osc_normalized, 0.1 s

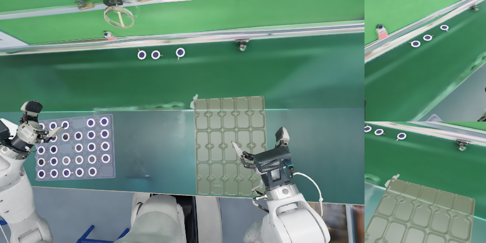R 455 -329 294, 91 30 -29, 31 -95 -1, 126. L 519 311 301, 76 -64 -11, -64 -77 0, 126. Camera 453 -205 835, 6 15 -99, 0 -99 -15

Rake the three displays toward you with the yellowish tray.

[-0.013, 0.078, 0.010, -0.025, 0.004, 0.062, -1.00, 0.000, 0.000, 0.000, 0.000, 0.000, 0.000, -1.00]
